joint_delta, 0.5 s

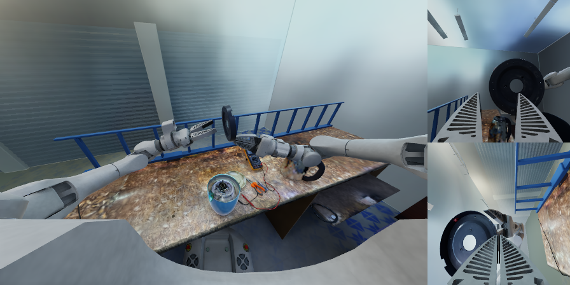R joints -14 -65 -101 -79 136 -55 58, 256 -65 370, 18 97 15, -5 16 -99, 2. L joints 53 53 50 -82 -76 -24 -65, 287 35 418, 15 -94 30, -99 -17 -2, 75. Base. Camera -220 26 656, 84 0 -54, 0 -100 0

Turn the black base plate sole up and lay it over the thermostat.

R500500500500502500500498 L498496498505500497499502
